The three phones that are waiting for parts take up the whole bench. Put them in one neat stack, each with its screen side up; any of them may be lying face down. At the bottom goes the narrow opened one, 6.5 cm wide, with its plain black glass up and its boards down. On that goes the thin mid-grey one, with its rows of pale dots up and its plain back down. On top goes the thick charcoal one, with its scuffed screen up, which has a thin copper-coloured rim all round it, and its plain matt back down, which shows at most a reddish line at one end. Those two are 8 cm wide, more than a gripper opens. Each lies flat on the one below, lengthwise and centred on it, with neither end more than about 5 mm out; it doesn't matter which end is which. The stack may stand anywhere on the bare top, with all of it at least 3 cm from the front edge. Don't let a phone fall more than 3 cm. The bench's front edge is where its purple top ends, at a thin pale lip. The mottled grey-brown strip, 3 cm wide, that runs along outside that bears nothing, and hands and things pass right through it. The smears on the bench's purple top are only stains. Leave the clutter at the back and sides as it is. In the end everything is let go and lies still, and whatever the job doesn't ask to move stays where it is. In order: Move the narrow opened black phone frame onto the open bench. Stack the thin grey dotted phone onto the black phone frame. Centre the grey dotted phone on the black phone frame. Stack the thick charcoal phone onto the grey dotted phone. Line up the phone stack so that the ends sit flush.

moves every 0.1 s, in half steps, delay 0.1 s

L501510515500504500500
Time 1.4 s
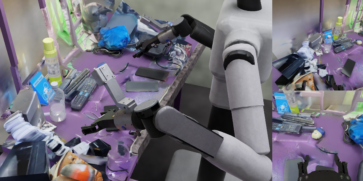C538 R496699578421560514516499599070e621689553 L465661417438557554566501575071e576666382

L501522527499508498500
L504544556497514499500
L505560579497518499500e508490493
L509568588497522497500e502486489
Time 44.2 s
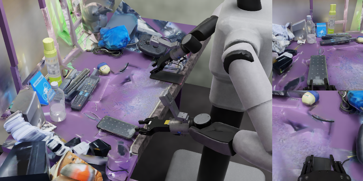C538 R519723577435569531522479595044e619647605 L499718469415537536539500592032e596661384

R611490453576456528500
R613490452578454527500e548516480
R617498453583458523500e549530471
R620508456588464519500
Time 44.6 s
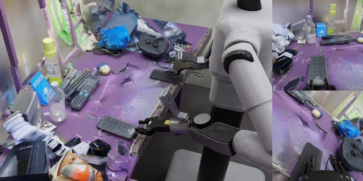C538 R538715570411527537506427568044e630650600 L499718469415537536539500592032e596661384

R615532458586476509500
R609548471586490503500
R577564484566500493500
R544576499548504487500
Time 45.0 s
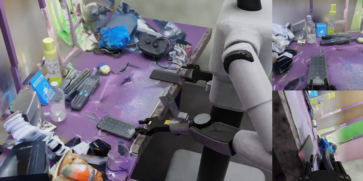C538 R555720562405502531505402521044e644659588 L499718469415537536539500592032e596661384

R509548501532500495500e521532447
R498534505518500496500e520522456
R501520508508504497500
R499506504
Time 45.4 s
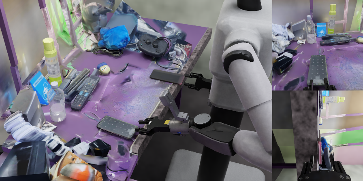C538 R559730562405500532500400500044e650664578 L499718469415537536539500592032e596661384

hold
hold
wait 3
R491500503500500500494
R481500505500500500494
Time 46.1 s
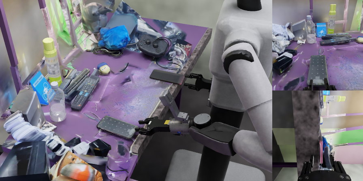C538 R559730562405500533500400500043e650665577 L499718469415537536539500592032e596661384

R464498511500500500485
R452496515500500500488e502508489
R462496512501500502490e510506481
R484500510
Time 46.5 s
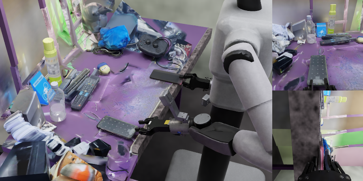C538 R551730564405500532500400499028e649666576 L499718469415537536539500592032e596661384

R494502502497500499474
R498500501499500498475
R500498500500500500488
R500498500500500500491
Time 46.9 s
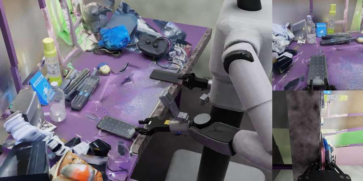C538 R550730565405500533499400500010e649666575 L499718469415537536539500592032e596661384

R500498500500500500491
R500498500498500501491
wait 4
R499490498 L501494504497510510500
R499480498 L503490508496518518500
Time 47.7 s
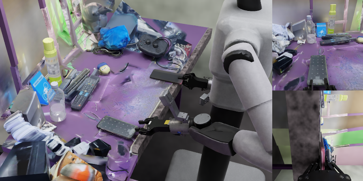C538 R550729565405500533500400500010e650665577 L499717470415535539542502591032e594661383

R495464493486492503491 L508484510490532538500
R491452486470484505491 L510476516488544554500
R480448475441472509491e508440550 L509480514484546555505
R474448465419462511491e498438554 L507478512484546555505
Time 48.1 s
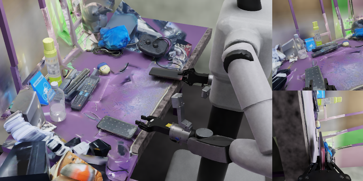C538 R548722562403503524502402519010e650659582 L501711473419512558559522578033e589659379

R475452467418460509491 L507474514485548559506
R474456465421460505491 L503474514484550561500e457518505
R472468465422462497491 L500474513484550561500
R471476466422462490491 L498470513485548563500
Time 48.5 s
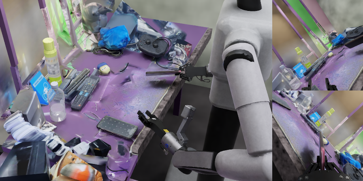C538 R543713555400504493492433574010e647649592 L505705477447490584566558549039e580661379

R470482464420460485491 L498474518487548564500
R470484464416458480491 L498478524487548562500
R468482465423458475491 L497482527488544560500
R468480465425460470491 L498480529491544557500e415512523
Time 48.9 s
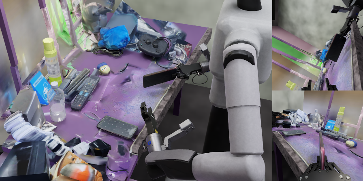C538 R537711546408505460460497592010e638646600 L509701482494486599540590515039e566667383

R467476463424458460491 L498482530491544557500e399496516
R466472459416454450491 L505486530487548558500
R463462456413450442491 L501486525492534543500
R462450454410450439491 L496486518495522527500
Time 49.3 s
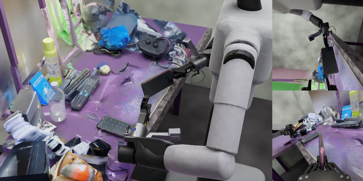C538 R533712538424510436448551569010e631646603 L510699488528497596506600502039e550666387

R460438459421456435491 L501496508496510512500e457472494
R457444465439460433491 L497496503e468470488
R460448466446458428491 L504506499
R461448463447458426491
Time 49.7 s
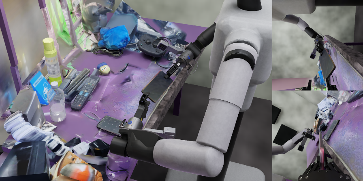C538 R528705531447506416468591527010e624650603 L510698489532500595501600500039e544663386

R466456472461468446491
R473466480474478465491 Le481482494
R483482494488492485491 Le481482494
R491494499 L501504497
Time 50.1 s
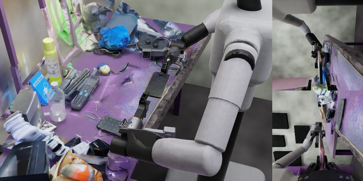C538 R524699526466501406500600501010e614656601 L510698489532500595501600500039e543661386

hold
hold
hold
hold
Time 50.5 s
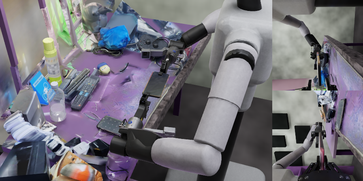C538 R523699526466501406500600501010e613657601 L510698489533500595500600500039e542661386

hold
hold
hold
hold
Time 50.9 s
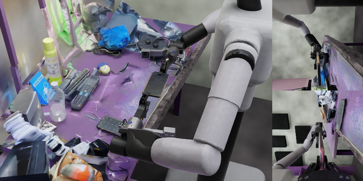C538 R523698526466500406500600500010e613657601 L510698489532500595500600500039e542661386

hold
L504500505
L507502512
L514502527500500500493
L518500538501498502493e497500503
L521498539503498501489e494498502
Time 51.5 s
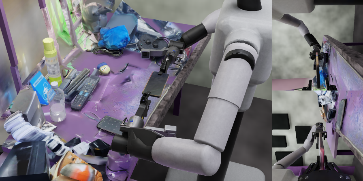C538 R523698526466500406500600500010e613657601 L511699493531500595500600500035e542661386

L521502535500500500493
L513500525500500500494
L510496516
L505498507500502500474
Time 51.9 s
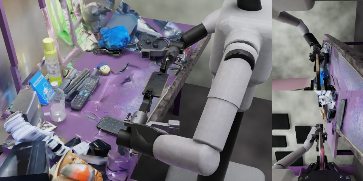C538 R523698526466500406500600500010e613657601 L514699498530500595500600500025e541662387

L503498503500502500475
L501500502500500500488
L503500501500500500491
L503500501500500500491
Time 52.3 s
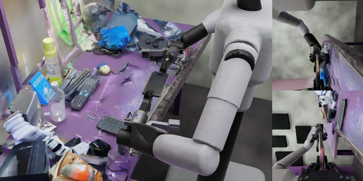C538 R523698526466500406500600500010e613657601 L514699499531500595500600500010e541662387

L501500502500500500491
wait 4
R500500500501500502517
R500500500501500502517
R500500500500500500513
hold
hold
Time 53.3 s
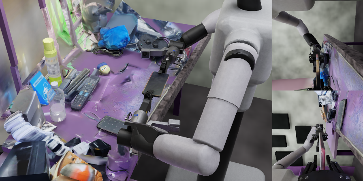C538 R523698526466500406500600500025e613657601 L514699499531501595500600499010e541662387

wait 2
R504500511
R508500521
R513502540500500500512
R515504552500500500512
